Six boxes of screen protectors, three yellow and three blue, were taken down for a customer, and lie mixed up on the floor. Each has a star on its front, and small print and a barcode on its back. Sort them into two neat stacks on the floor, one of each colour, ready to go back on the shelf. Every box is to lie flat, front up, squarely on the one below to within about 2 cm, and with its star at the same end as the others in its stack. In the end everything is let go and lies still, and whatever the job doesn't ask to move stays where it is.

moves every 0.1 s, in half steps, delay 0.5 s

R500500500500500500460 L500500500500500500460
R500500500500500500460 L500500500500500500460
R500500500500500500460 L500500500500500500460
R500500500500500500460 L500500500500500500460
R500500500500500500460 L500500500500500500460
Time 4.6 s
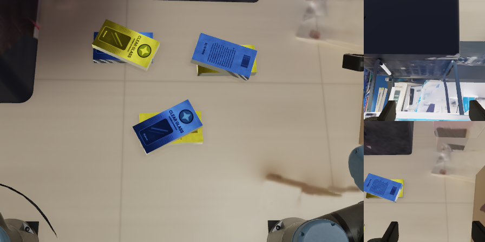C574 R610706340497586550600502502087 L311670285502553585400502501088

R500500500500500500460 L500500500500500500460
R500500500500500500464 L500500500500500500468
R500500500500500500479 L500500500500500500484
R500500500500500500493 L500500500500500500494
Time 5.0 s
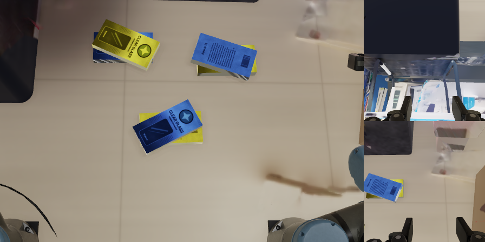C574 R610706340497586550600502502051 L311670285502553585400502501050

hold
hold
L512506511498506501500
L544524541494520509500
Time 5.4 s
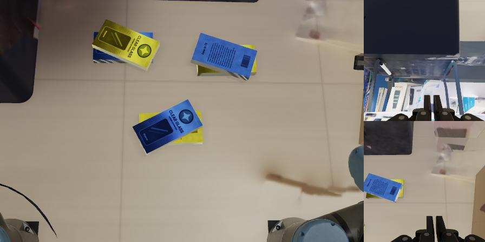C574 R610706340497586550600502502007 L311670285502553585400502501007

L592550581487542520500
L640578611480564530500
L681602619477580538500
L709624607477592544500
L723638582480598549500
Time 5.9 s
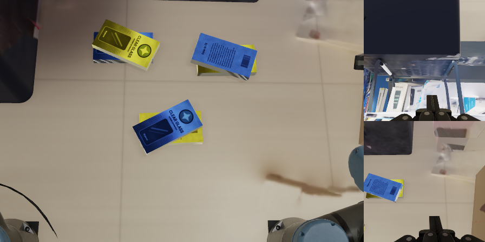C574 R610706340497586550600502502000 L311671285502553585400502501000

L720646550484600550500
L707648520486598548500
L678640495489590545500
L642622482493578537500
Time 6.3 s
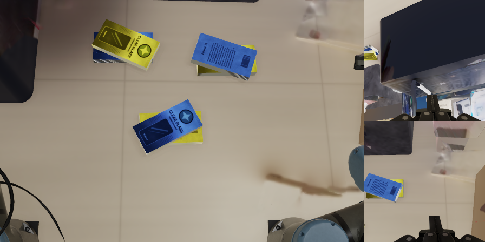C574 R610706340497586550600502502000 L338686305524566571411486543000

L602596477495560530500
L561560484498538518500
L525526491500516508500
L505504497
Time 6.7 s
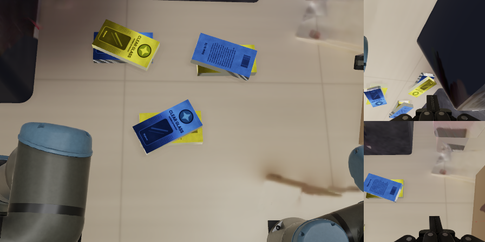C574 R610706340497586550600502502000 L377713314538582543460472587000

hold
hold
hold
hold
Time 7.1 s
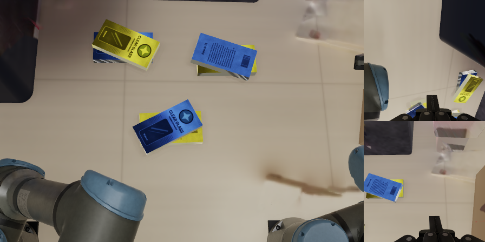C574 R610706340497586550600502502000 L394729311536589528497471596000

L500502502501504502500
L500506508502514509500
L500514518506528516500
L504522528511544523500
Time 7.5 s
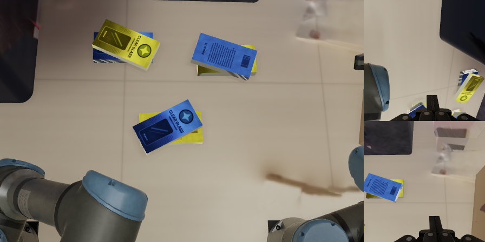C574 R610706340497586550600502502000 L395729310536589528498471596000

L507528539516556528500
L517530549520568536500
L529530560524576539500
L543528568527584541500
L559526574529588542500
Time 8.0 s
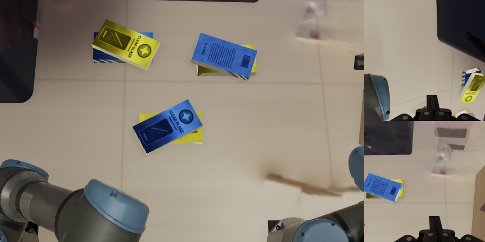C574 R610706340497586550600502502000 L395730312534590527506469595000

L575520575533592541500
L592514573534592539500
L607508567536590537500
L618504555537586535500
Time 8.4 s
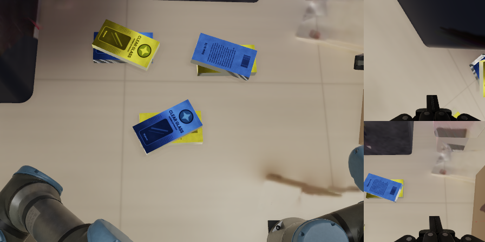C574 R610706340497586550600502502000 L397735320525593526549464579000

L622500539537580534500
L619498526534572529500
L611496516531562524500
L595494506526550519500
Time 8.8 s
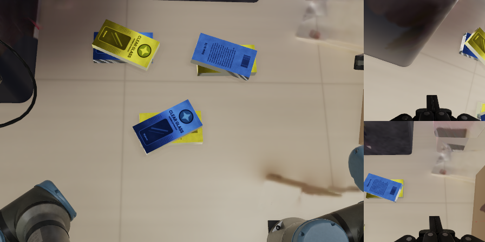C574 R610706340497586550600502502000 L410738334517592534591472531000

L574494501520538513500
L546498499513522507500
L518500500505510503500
L504502499
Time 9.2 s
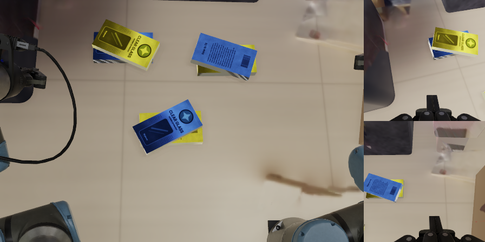C574 R610706340497586550600502502000 L434738343519586548596495471000

hold
hold
hold
L503500505500502502500
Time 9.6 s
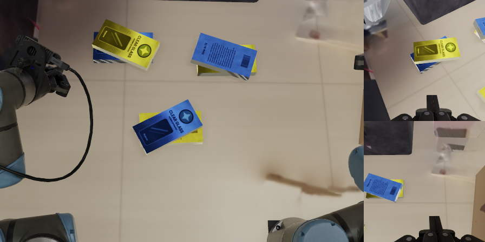C574 R610706340497586550600502502000 L446737343524581553587506451000

L509500521503508505500
L522498544506518510500
L535502570511528513500
L550506590514538518500
L565518606518544521500
L583528616521550525500
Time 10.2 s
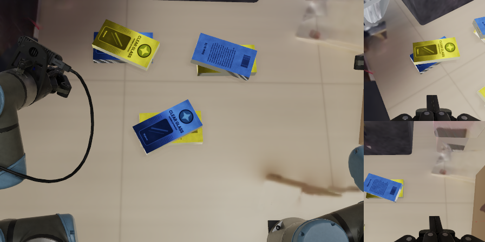C574 R610706340497586550600502502000 L446737344524581553586508450000

L603546621523554526500
L622564619524556528500
L636582611526558529500
L650598597528558529500
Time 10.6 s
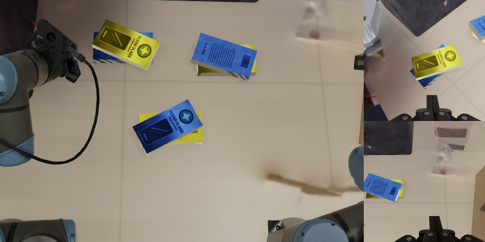C574 R610706340497586550600502502000 L453738357526580554574519436000

L656612580528556527500
L656624560527552525500
L651628538525548523500
L639626519524544520500
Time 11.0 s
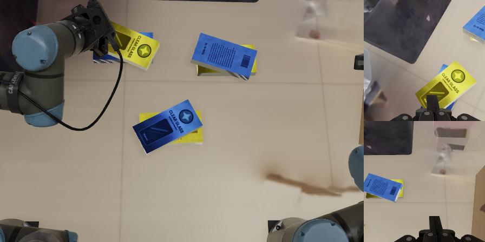C574 R610706340497586550600502502000 L469744376531577556549537421000

L622616504523540518500
L600602495519532515500
L576578491514524511500
L547550493509514506500
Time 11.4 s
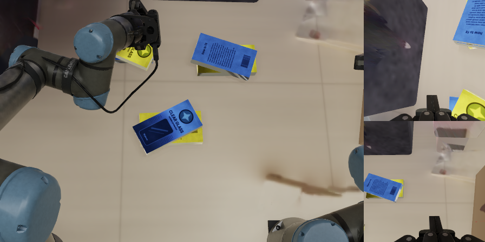C574 R610706340497586550600502502000 L500767392539572557507559420000

L519522496503506503500
L504506499
hold
hold
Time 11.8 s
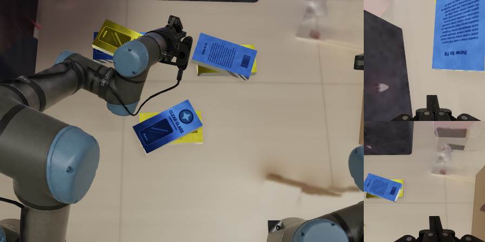C574 R610706340497586550600502502000 L520785394545570556484568429000

hold
R499502504
R494508515500496498500
R486520534503490495500
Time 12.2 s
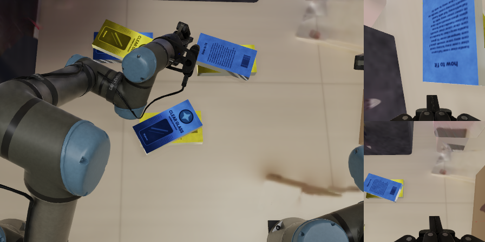C574 R610706340497586550600502502000 L525791393546569556478570432000

R479534553504486491500
R472548567505482487500
R467558578506478485500
R459570585507474481500
R454582590507470479500
R450594589508468477500
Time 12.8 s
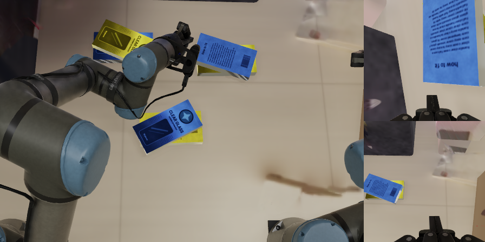C574 R609707342497586551600500505000 L525791393546569556478570432000

R449602584510466476500
R447608578510466476500
R446614569510464474500
R447618557509464471500
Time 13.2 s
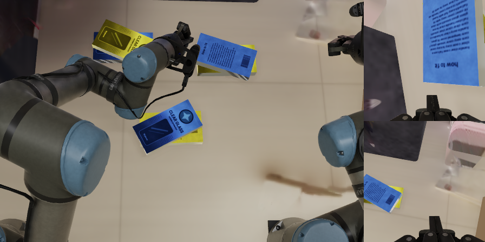C574 R602718358498584554597489520000 L525791393546569556478570432000

R450620546511464470500
R455618534511464472500
R460614521511464472500
R467608511509466471500
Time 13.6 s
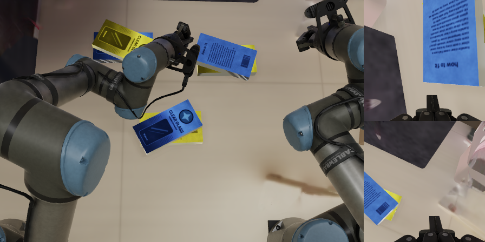C574 R592737373499581559588473539000 L525791393546569556478570432000

R471602501509466471500
R479594493508468473500
R483582486508470473500
R488572481510474476500
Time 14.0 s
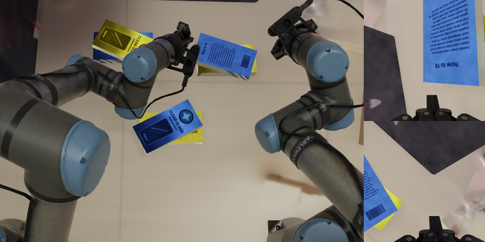C574 R584758381499577564571455555000 L525791393546569556478570432000

R491562479509476478500
R495552478507480481500
R498540481504484482500
R500530484503486486500
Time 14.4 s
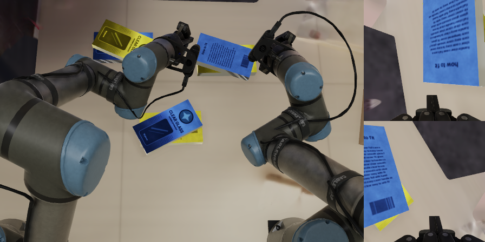C574 R579776382498573568549441565000 L525791393546569556478570432000

R501522488504490491500
R500514492503494495500
R501506496
hold
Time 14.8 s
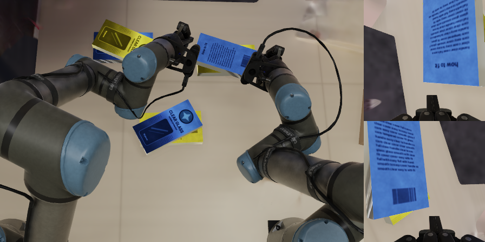C574 R577786378497570572532433567000 L525791393546569556478570432000

hold
hold
hold
R500510500 L500510498
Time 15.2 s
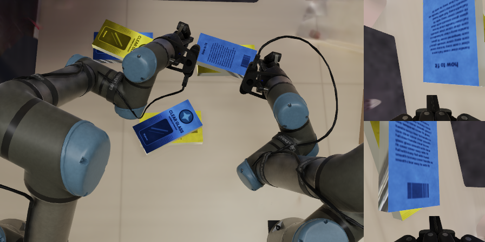C574 R577791376497568573523429567000 L525791393546569556478570432000

R500518500 L500518498
R500524500 L500524498
R500520498 L500526498
R500518498 L500524498
R499516498 L499524498
R498516500 L498520500
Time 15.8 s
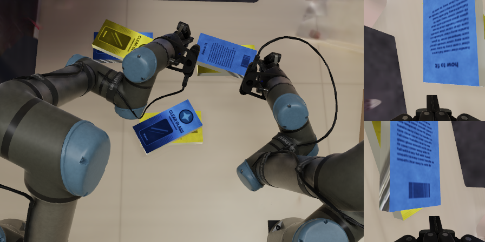C574 R577791376497568573523429567000 L525791393546569556478570432000

R498514500 L498520500
R500514500 L498518500
R500512500 L498516500
R500510500 L498514500
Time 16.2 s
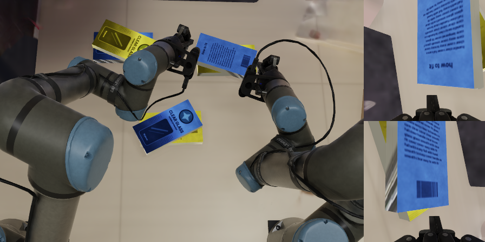C574 R577795376497568573522429567000 L526794393546569556478570432000

R500506500 L498512500
R500506500 L500510498
R498506500 L500510498
R498508501 L502512499
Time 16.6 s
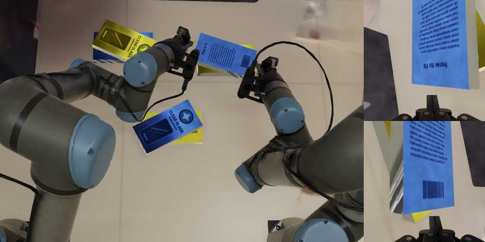C574 R577797376497568573522429567000 L526797393546569556478570432000

R498506501 L502510499
R498504501 L502508499
R496502501 L502506499
R493502503 L504508499
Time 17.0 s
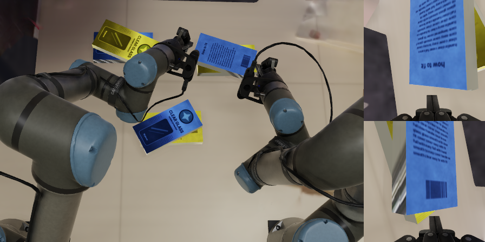C574 R577799376497568573522429567000 L526798393546569556478570432000

R493502503 L505506497
R495502503 L504506499
R495502503 L502504499
R493502503 L504504499
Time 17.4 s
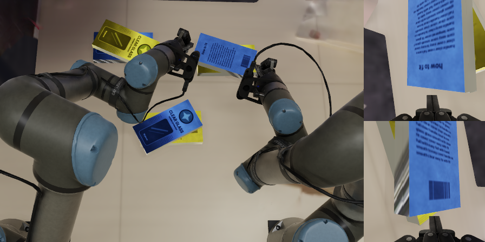C574 R577800376497568573522429567000 L526799392546569556478570432000

R493500503 L505502497
R494500501 L505502497
R495500503 L505502497
R495500503 L502502499
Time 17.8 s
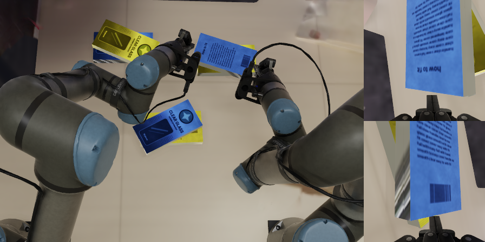C574 R576800376497568573522429567000 L527800392546569556478570432000

R497500503
L502504499
L502504499
L502504499
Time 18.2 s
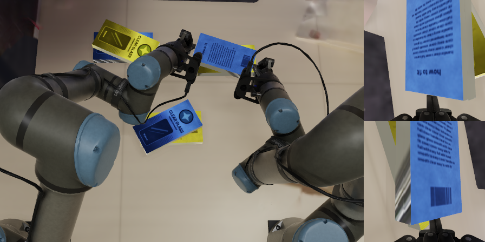C574 R575800376497568573522429567000 L528800392546569556478570432000

L500502498
L500502498
L500504498
L500504498
R496492501 L503496497
R496486501 L505490497
R495464503 L505468497
R495446503 L505446497
R493454503 L503454497
R495476503 L505478497
R495496503 L505500497
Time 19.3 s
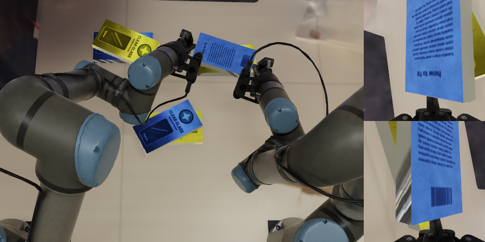C574 R575800376497568573522429567000 L528800392546569557478570432000

R496498501 L505500497
R494498501 L505500497
R494498501 L505500497
R494498501 L505500497
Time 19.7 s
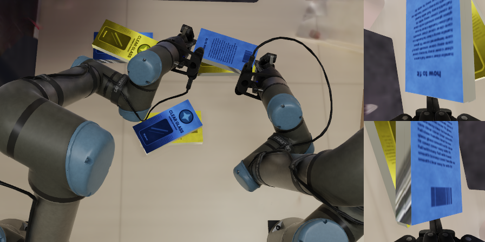C574 R575793376498568573522429567000 L528793392545569557478570432000

R494498501 L503502497
R472474479491510504500 L490478491491514504500
R451450457480522508500 L474452488482526506500
R431426443476530513500 L462430485475534510500
R431428444476532515500 L464432485475532510500
R429428444478532515500 L466432486474532512500
R429428444477532517500 L469432484476532513500
R427428444479530518500 L471432483476534515500
R427430446479530520500 L472432481478534515500
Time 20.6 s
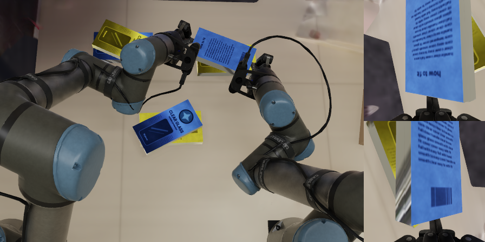C574 R570788371503574567530435570000 L525788391548574547469564430000

R426430447481530520500 L472434481478532515500
R426430449482532523500 L473434477480532516500
R424430449482532523500 L475436477481532518500
R421428450484532523500 L473436475481534520500
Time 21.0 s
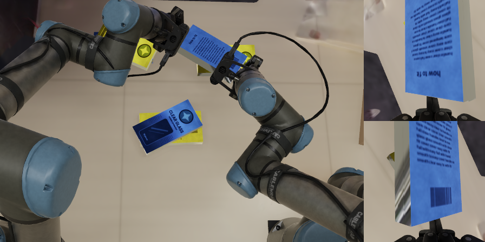C574 R558776360508584554549450571000 L518776389548584525450549429000

R421430452484532525500 L475436476480532522500
R421430452486532525500 L476440472480532522500
R449454471492520517500 L489466479489522514500
R476476490498508508500 L499488485495510505500
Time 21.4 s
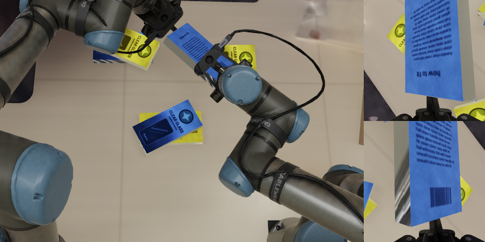C574 R546765350507591541568466565000 L511764386541591504432534435000

R497494505 L506506491
R497494505 L506504491
R497494505 L506504491
R497494505 L506502491
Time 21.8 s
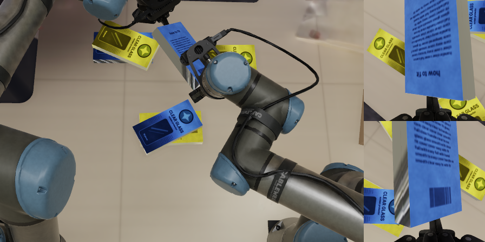C574 R533754341501595530583482553000 L506752383527595488417517447000

R497494505 L506502491
R497494505 L506502491
R470472487498512510500 L495482485494512509500
R445452471493522519500 L487460476488524518500
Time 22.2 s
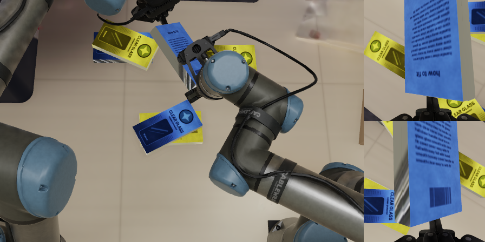C574 R531753340501596529584484551000 L506752383526596487416516449000

R442450468493524521500 L487460476488524518500
R460464480494516515500 L492476480491516512500
R481482493499508506500 L499494485495508505500
R489488502 L502498490
R497496505 L504504491
R499496506 L504502491
R499496506 L504502491
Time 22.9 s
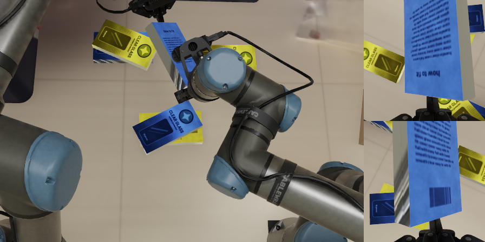C574 R524747335495597525590494542000 L503745381516597480410506458000

R499496506 L504504491
R499496506 L504502491
R499496506 L504502491
R488492499501504504500 L501500488497504503500
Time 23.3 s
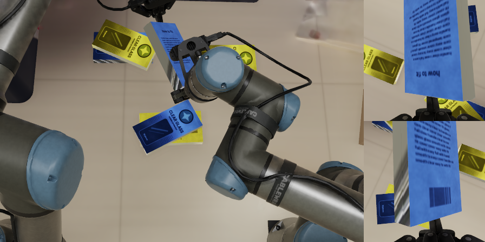C574 R522746334494597524591495540000 L502745380513597479408504460000

R479490493500508508500 L497498485495508505500
R470488487497512512500 L495496485494512509500
R470492489497512512500 L495502485494512509500
R470500489497512512500 L495510485496512509500
R468506488500512510500 L494514484494512509500
R470508489500512510500 L496514483494512509500
R472510489500510510500 L496516483494512509500
R476514490500510510500 L496518483496510509500
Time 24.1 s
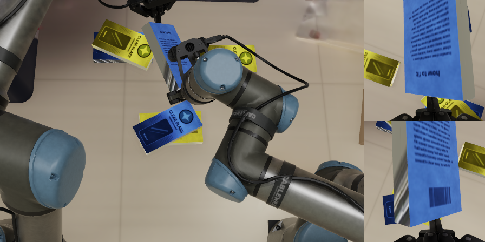C574 R519745332492597523593500536000 L501744379509597476407500464000

R474516490500510510500 L496520483496510509500
R473516492498512508500 L496520483496510509500
R473516492498512508500 L494522484496512509500
R475516492498510508500 L494522482494512509500
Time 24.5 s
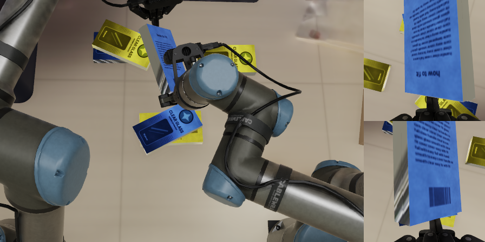C574 R514746329487597522596506529000 L500745377501597474405494471000

R476516490500510510500 L494522482494510509500
R475516492500510510500 L496522483496510509500
R475516492500512510500 L496522483496510509500
R475516492500510508500 L494522482496512509500
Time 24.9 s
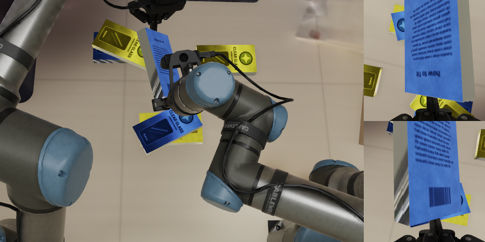C574 R509749327483596522597512523000 L498748376494596473403488477000

R475516492500510508500 L494522482496510509500
R475516492500510508500 L494522482496510507500
R477516494502512509500 L494522484496510507500
R475516494502512509500 L494522482496510509500
